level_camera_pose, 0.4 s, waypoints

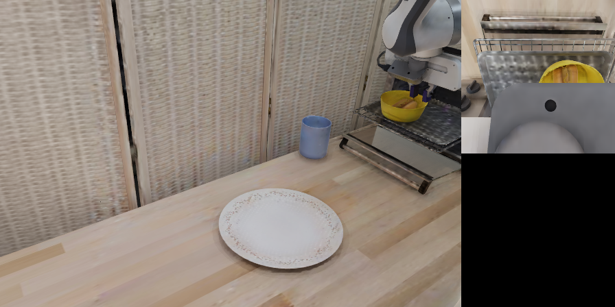R 486 362 942, 20 97 15, -54 -2 84, 24. Camera 566, 0 50 87, 100 -1 0
R622591486520597515446498584024

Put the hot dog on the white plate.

R618590496509599507445499584051
